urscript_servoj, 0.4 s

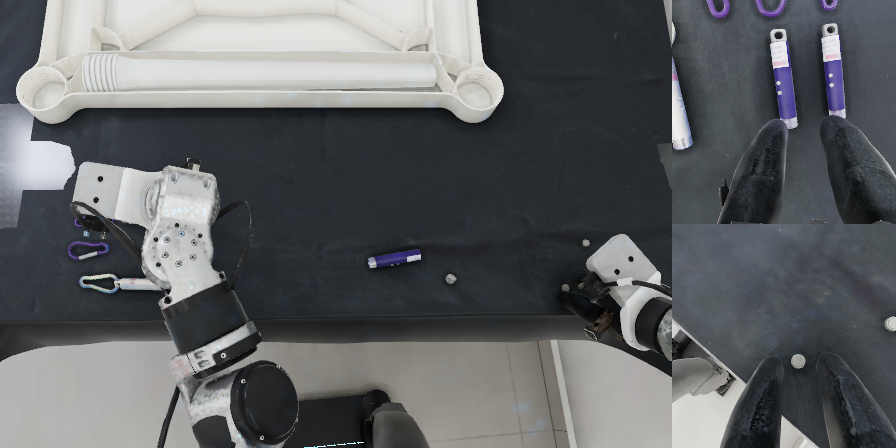R joints -17 -91 44 13 66 -2 31, 232 -314 18, 47 33 -82, 57 -82 0, 19. L joints -72 -19 51 14 -31 33 79, 365 143 52, 27 28 -92, 94 -27 19, 21. Camera 149 -8 719, 26 -5 -96, -11 -99 3
servoj([-0.2894, -1.5938, 0.7701, 0.2238, 1.1516, -0.0311, 0.5492]) # right
rq_move(194) # right
servoj([-1.2528, -0.3385, 0.8908, 0.2426, -0.5451, 0.5753, 1.3768]) # left
rq_move(185) # left

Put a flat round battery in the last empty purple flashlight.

rq_move(192) # right
servoj([-1.3188, -0.3882, 0.9425, 0.2287, -0.5066, 0.7513, 1.3585]) # left
rq_move(168) # left
